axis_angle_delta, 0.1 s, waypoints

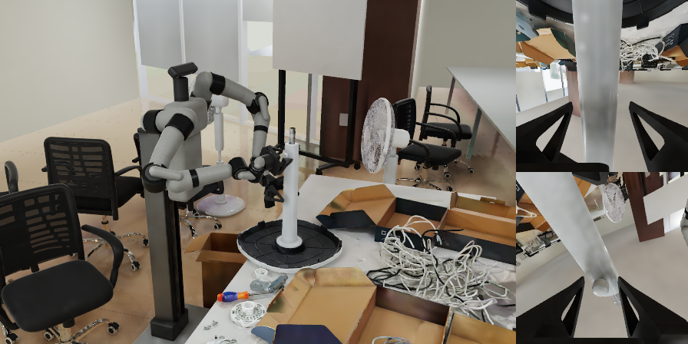R 433 -26 412, 43 90 0, -82 39 43, 53. L 441 12 233, 87 -42 -27, 43 90 0, 88. Camera 914 -1655 968, -32 88 -34, 94 34 0

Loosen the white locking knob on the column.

right position: -0.8 -2.1 0.3; rotation: 0.44 0.90 0.00 7.9; gripper: 5.4
left position: -1.7 0.7 0.5; rotation: -0.42 -0.91 0.01 1.0; gripper: 9.0
